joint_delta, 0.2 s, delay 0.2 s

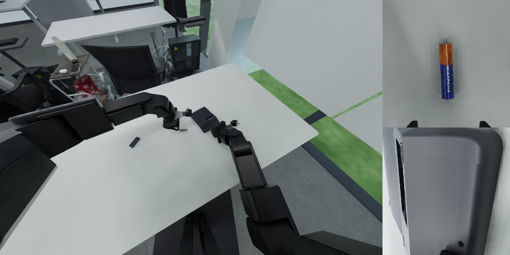R joints 2 1 10 -99 -72 -36 35, 520 -74 24, 67 51 -54, -43 -34 -84, 0. L joints 52 -35 -78 86 52 -35 -61, 509 109 54, 1 -26 -97, -100 -6 1, 36. Torso joints 40. Base. Camera 218 23 545, 50 2 -87, 1 -100 -1

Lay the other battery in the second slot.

R499501499504499493504500 L486520500482472529514501 B500500500
